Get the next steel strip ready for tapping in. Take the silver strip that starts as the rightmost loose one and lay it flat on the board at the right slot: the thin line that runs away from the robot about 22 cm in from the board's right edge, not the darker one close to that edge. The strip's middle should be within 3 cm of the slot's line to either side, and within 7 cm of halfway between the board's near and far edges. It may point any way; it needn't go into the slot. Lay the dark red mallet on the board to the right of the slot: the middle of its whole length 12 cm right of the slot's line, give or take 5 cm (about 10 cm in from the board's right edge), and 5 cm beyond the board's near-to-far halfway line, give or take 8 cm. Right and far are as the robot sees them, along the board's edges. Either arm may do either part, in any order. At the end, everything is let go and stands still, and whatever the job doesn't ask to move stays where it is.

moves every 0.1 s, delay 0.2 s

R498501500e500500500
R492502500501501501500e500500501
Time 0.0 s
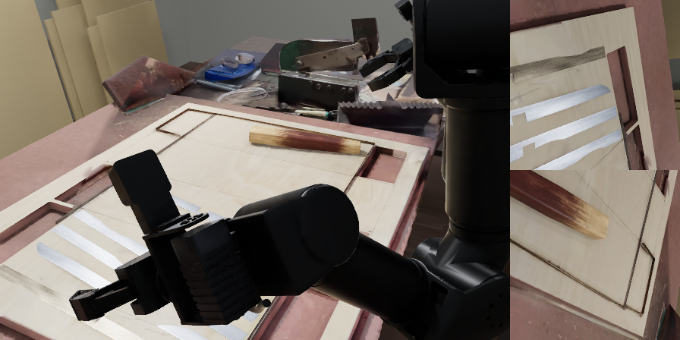C529 R563612562418557499500501600103e654591488 L451614378444558559572500569103e559606370

R484504499501502501500e501499501
R477506495501502501500e502499502
R471508493501503502500e502498502
R468511490501504502500e502498502
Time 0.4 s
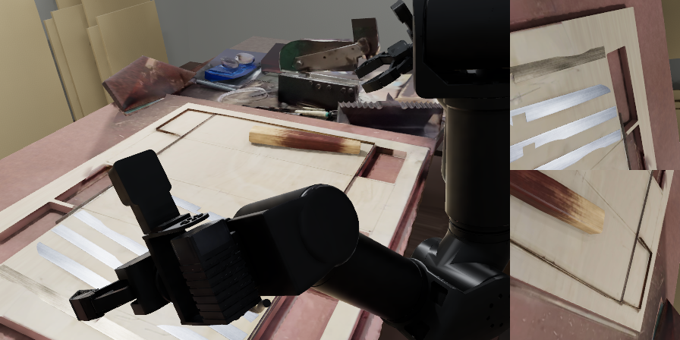C529 R558613563417556503503499600103e654590489 L451614378444558559572500569103e559606370

R466513486500504501500e502498502
R466514481499504501500e503498503
R467514478499505501500e503497502
R470515474499505500500e504497501
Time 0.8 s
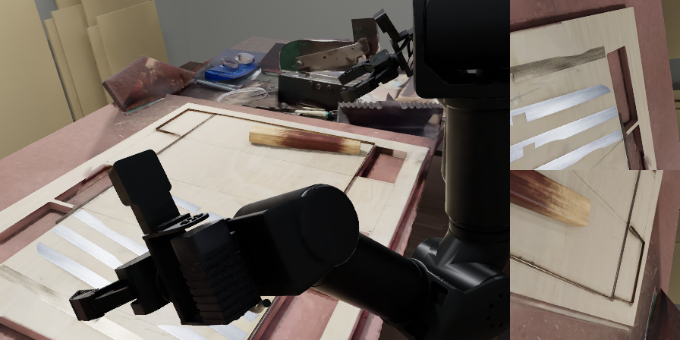C529 R544618559416554511511498599103e655590490 L451614378444558559572500569103e559606370

R474515471499505500500e504497501
R478515470498505499500e504497500
R483516470498505498500e503497500
R487513471499504498500e504497500
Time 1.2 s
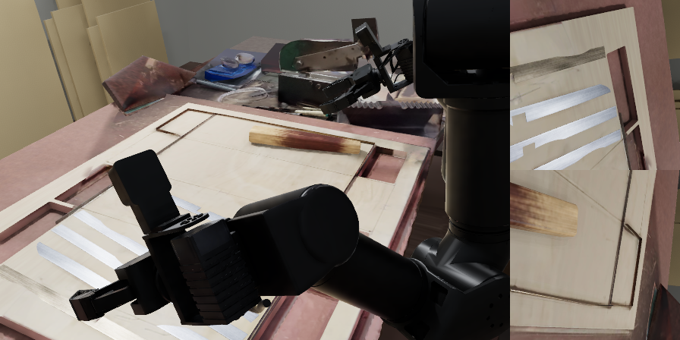C529 R534624550418554519521499598103e656589490 L451614378444558559572500569103e559606370

R491512472498503498500e504496500
R494509476498503498500e503497500
R497507482e502498499
R498504488e502498499
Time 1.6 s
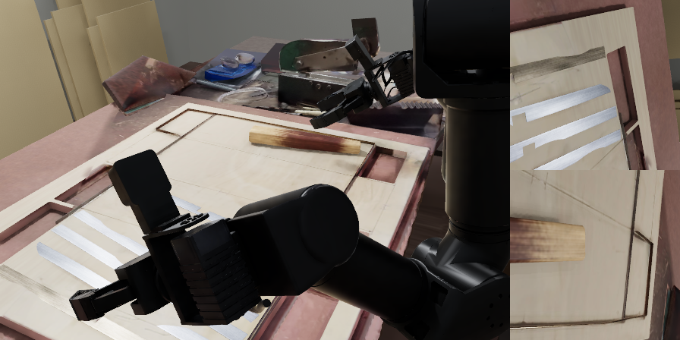C529 R530629540421557523528500596103e657588490 L451614378444558559572500569103e559606370

R500502495e501499500
hold
hold
hold
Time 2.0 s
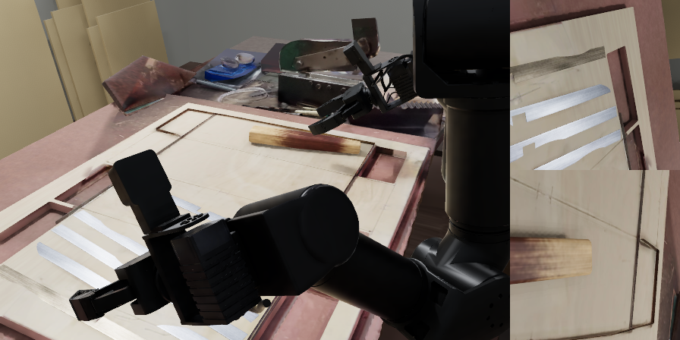C529 R529630538421557523528500596103e657588490 L451614378444558559572500569103e559606370

hold
R499508502e498502500
R498525504500498500500e497503501
R499533502499497499500e497503502
R501521500e498502502
R500506499
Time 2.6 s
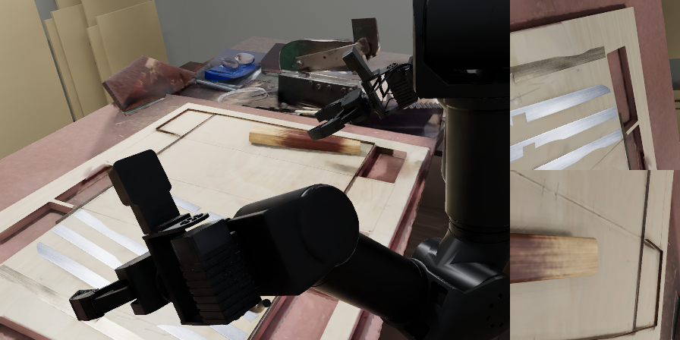C529 R529637539421557521526500597103e657588490 L451614378444558559572500569103e559606370

R499500500
hold
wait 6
R500500500500500500460
R500500500500500500460
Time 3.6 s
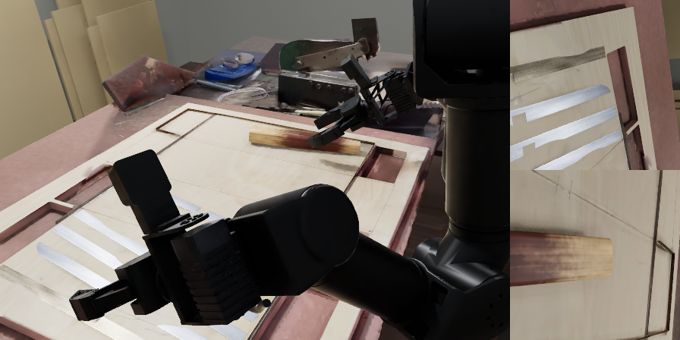C529 R529638538421558521525500597103e656588490 L451614378444558559572500569103e559606370

R500500500500500500460
R500500500500500500460
R500500500500500500460
R500500500500500500460
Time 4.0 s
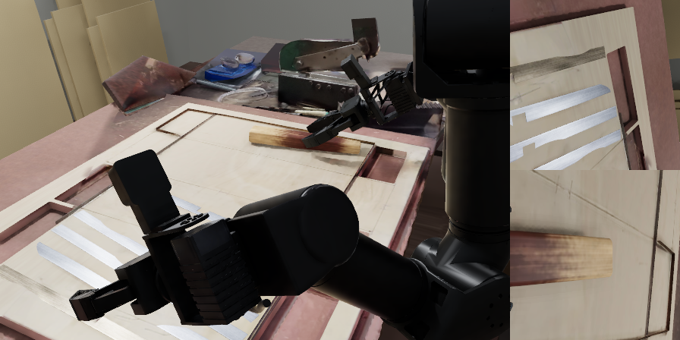C529 R529638538421558521525500597058e656588490 L451614378444558559572500569103e559606370

R500500500500500500460
R500500500500500500460
R500500500500500500460
R500500500500500500460
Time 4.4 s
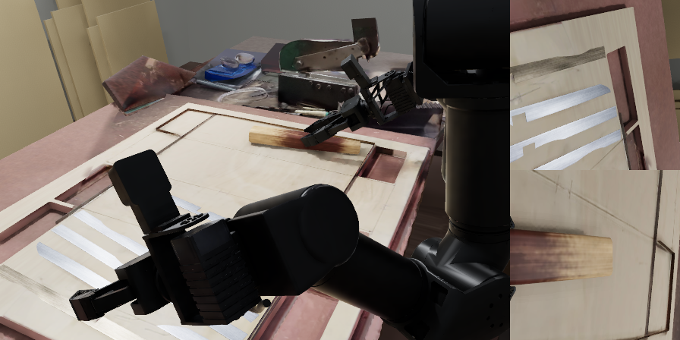C529 R529638539421558521525500597045e656588490 L451614378444558559572500569103e559606370

R500497500
R500493500
R498486501e504496514
R495479503e504496518
R490476508
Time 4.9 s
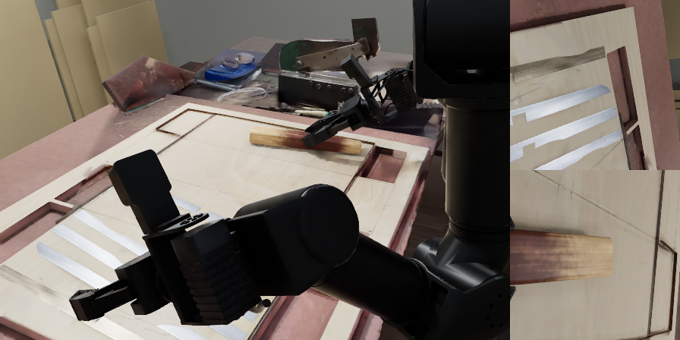C529 R529636538422559520526501597045e656588493 L451614378444558559572500569103e559606370

R486477511
R488482509
R493488505e498501507
R497494501e501498505
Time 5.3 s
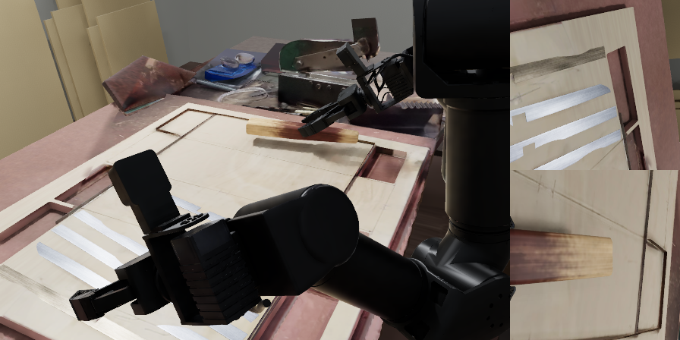C529 R526631541422559520525500597045e655589497 L451614378444558559572500569103e559606370

R498495502
R498496501
R498496501
R499497501
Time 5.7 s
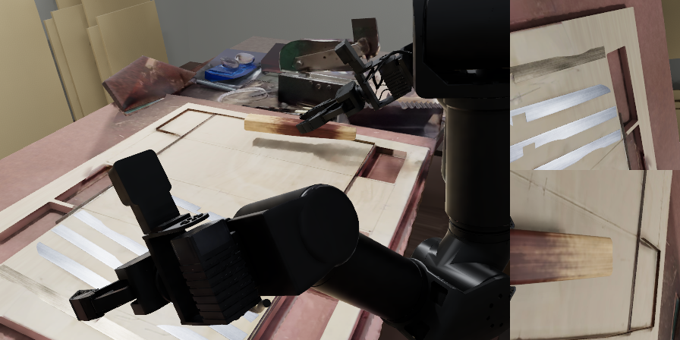C529 R526630541421558521525500597045e654589499 L451614378444558559572500569103e559606370

R499498500
R499498500
hold
hold
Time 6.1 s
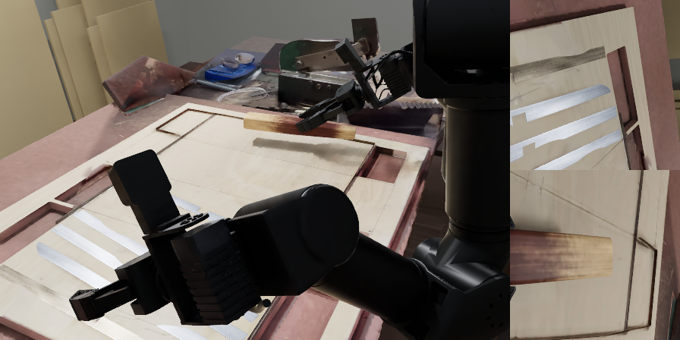C529 R525630541421558521525500597045e654590499 L451614378444558559572500569103e559606370

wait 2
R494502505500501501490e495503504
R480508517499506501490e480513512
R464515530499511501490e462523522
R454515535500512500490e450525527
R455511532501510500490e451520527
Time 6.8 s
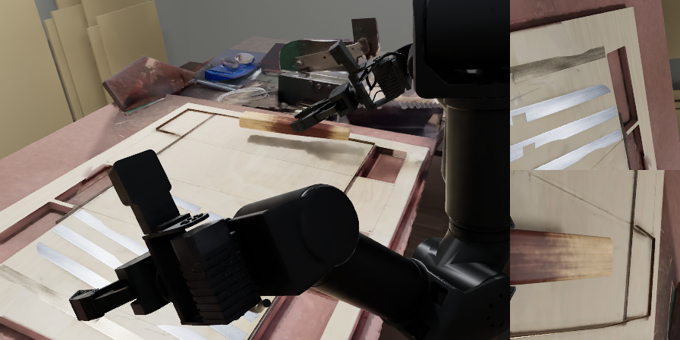C529 R519633548423557528534501594045e647593503 L451614378444558559572500569103e559606370

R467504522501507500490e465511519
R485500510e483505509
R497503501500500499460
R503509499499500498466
